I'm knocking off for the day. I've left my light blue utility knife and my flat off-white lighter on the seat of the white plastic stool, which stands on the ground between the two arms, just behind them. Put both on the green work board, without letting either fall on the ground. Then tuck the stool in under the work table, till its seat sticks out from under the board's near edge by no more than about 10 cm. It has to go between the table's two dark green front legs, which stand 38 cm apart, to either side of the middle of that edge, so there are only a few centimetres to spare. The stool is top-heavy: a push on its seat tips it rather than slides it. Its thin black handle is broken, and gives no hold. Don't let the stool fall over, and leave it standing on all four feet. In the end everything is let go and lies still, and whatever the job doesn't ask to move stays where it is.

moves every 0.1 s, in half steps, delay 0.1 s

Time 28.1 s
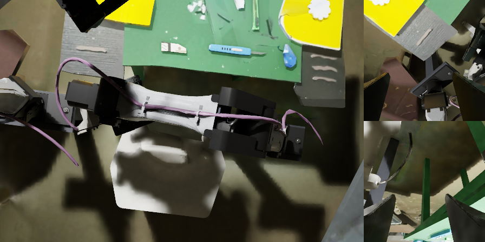C584 R494708251508600500458504591069 L472652298523596513551500414087

R502500331504454504500 L549540398493558519500
R524506332504454504505 L542544395493558521500
R534508335504454504500 L538548393495558520500
R557510341506454502500 L542558391497560518500
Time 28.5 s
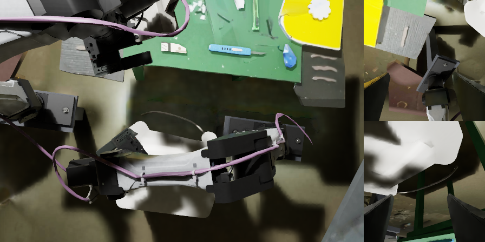C584 R496711221508600502432504573075 L481658279516599502518499402087

R565510347506454504500 L550568390501562516500
R582514356506454502506 L558580384503564516500
R592516361506454502506 L559588377503566516500
R607520374506454502506 L551592370505566514500
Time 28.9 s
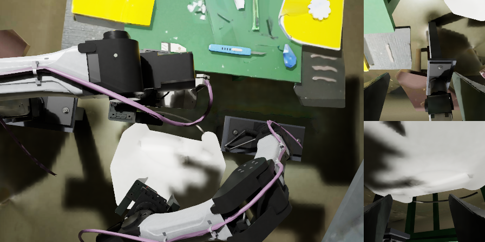C584 R509714194506600506413503548081 L491671259509600498480499402087

R618526381506454502500 L542592365507566514500
R623536401510454501500 L526590358507564514500
R620542413510456501500 L516588356509562511500
R594568437514462503500 L501586354509560509500
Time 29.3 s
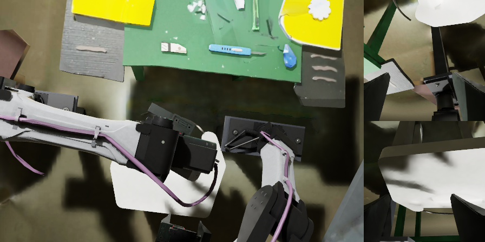C584 R529719174505599509402503519083 L497686234501600498445499416087

R569590453516466503500 L495580352509560507500
R536616473522474504500 L485576351508560505500
R510626477523476506500 L481570347506558502500
R492620473515478509500 L467566348506558502500
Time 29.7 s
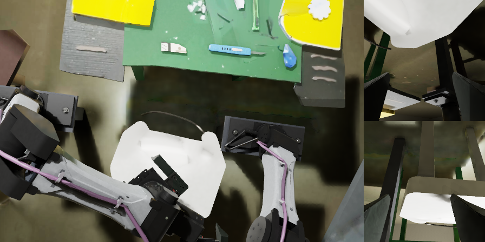C584 R539736169505598520400504504083 L494699212495600503423499437087

R486610475511480507500 L457566349504556502500
R487596481509486507500 L452572359506554500500
R487590483507490508500 L448578369506552500500
R489586487505492508500 L460594397508544499500
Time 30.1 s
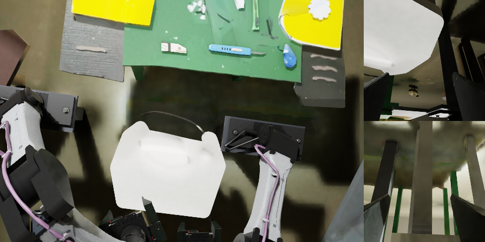C584 R538760168503596528400504497083 L483714185495599510405498468087

R489586489505494508500 L474608416508538499500
R491586491505494508500 L496626446512530499500
R491588493505494508500 L507638463514526499500
R491588493505494508500 L513636479514520499500
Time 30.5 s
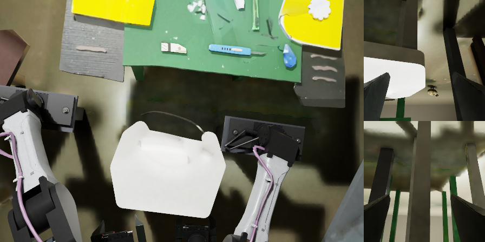C584 R537776169502595531400503496083 L480735174495598517401498485087

R491588491506494506500 L513632485514518499500
R491586491504496506500 L512620493512514497500
R493582490504496506500 L510612497510510497500
R494566494504496506500 L506606506510508497500
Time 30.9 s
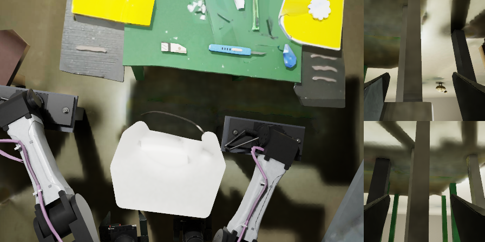C584 R537793169502594534400503496083 L481756175495597526400497491087

R493552492505496508500 L505608508510506497500
R493528490502496506500 L505600508510504497500
R493510486500496506500 L503594510508504497500
R493498484500496506500 L504568506506502498500
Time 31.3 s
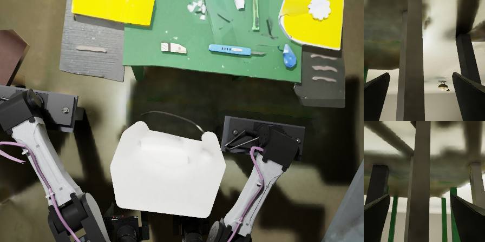C584 R537801170502593536400503496083 L481774177496595531400498492087

R493494484500496506500 L504546502
R495496488500496506500 L504522498
R497496492500496506500 L504510498
R498496494500496506500 L502506498
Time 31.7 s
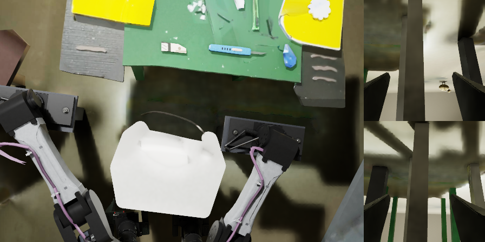C584 R536800169501593536400502495083 L481779178496595532400498493087

R498496494 L502506498
R498498494 L502506498
R498498496 L502506498
R498498496 L500504500
